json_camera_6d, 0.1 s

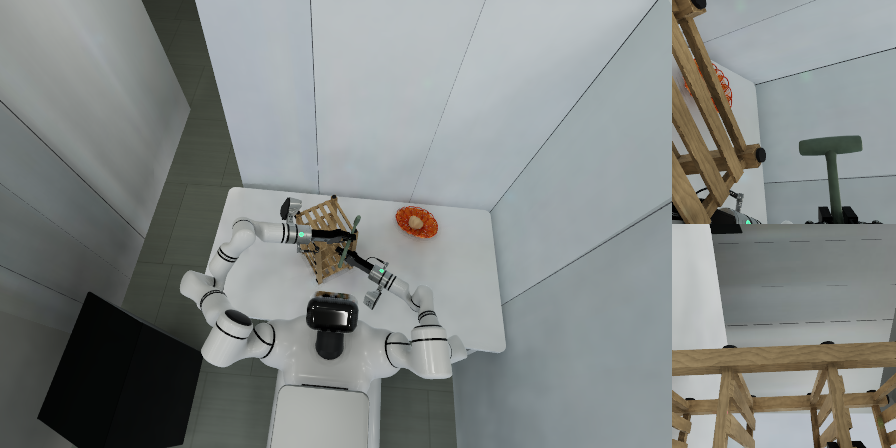R 11 96 1297, -85 -48 23, 2 -46 -89, 12. L 46 43 1120, 92 8 39, 39 -30 -87, 12. Camera 1412, 2 -47 -88
{"right": {"position": [0.011, 0.096, 1.297], "rotation": [-0.533, 0.744, -0.403, 0.022, -0.464, -0.885], "gripper": 0.012}, "left": {"position": [0.046, 0.043, 1.120], "rotation": [-0.049, -0.950, 0.308, 0.391, -0.302, -0.869], "gripper": 0.012}}

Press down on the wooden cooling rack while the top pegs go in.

{"right": {"position": [0.011, 0.096, 1.297], "rotation": [-0.533, 0.744, -0.403, 0.022, -0.465, -0.885], "gripper": 0.040}, "left": {"position": [0.040, 0.037, 1.124], "rotation": [-0.060, -0.951, 0.304, 0.467, -0.296, -0.833], "gripper": 0.000}}
